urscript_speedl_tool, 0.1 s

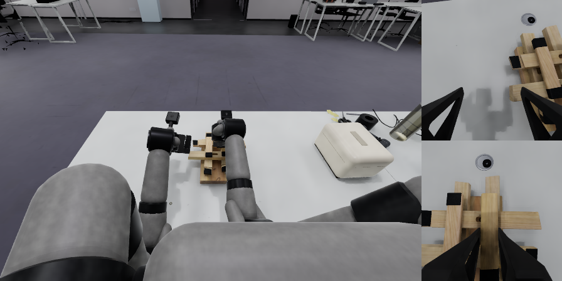R 62 531 501, 0 82 57, 100 0 0, 27. L -134 507 466, 9 76 64, 99 0 -13, 89. Base. Camera 633, 0 72 69, 100 0 0

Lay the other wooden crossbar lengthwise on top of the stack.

speedl(in_tool([0.007, 0.008, 0.018, -0.02, 0.06, 0.02]), a=5) # right
rq_move(217) # right
speedl(in_tool([0.000, 0.000, 0.000, 0.00, 0.00, 0.00]), a=5) # left
rq_move(0) # left
set_base([0.000, 0.000, 0.00])
